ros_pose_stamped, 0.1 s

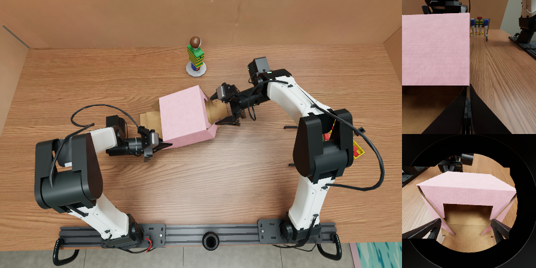R 390 -28 111, -10 87 -49, 99 13 3, 94. L 290 137 60, 13 -95 -29, -99 -13 -1, 3. Camera 55 32 784, 35 -1 -94, -3 -100 0
right_pose: {position: {x: 0.3895, y: -0.0282, z: 0.1106}, orientation: {x: -0.563, y: -0.655, z: -0.343, w: 0.370}}
right_gripper: {position: 0.0935}
left_pose: {position: {x: 0.2901, y: 0.1373, z: 0.0600}, orientation: {x: 0.601, y: -0.531, z: 0.452, w: 0.390}}
left_gripper: {position: 0.0026}

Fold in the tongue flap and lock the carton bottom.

right_pose: {position: {x: 0.3842, y: -0.0166, z: 0.1026}, orientation: {x: -0.572, y: -0.656, z: -0.324, w: 0.371}}
right_gripper: {position: 0.0938}
left_pose: {position: {x: 0.2936, y: 0.1333, z: 0.0719}, orientation: {x: 0.581, y: -0.540, z: 0.473, w: 0.383}}
left_gripper: {position: 0.0000}
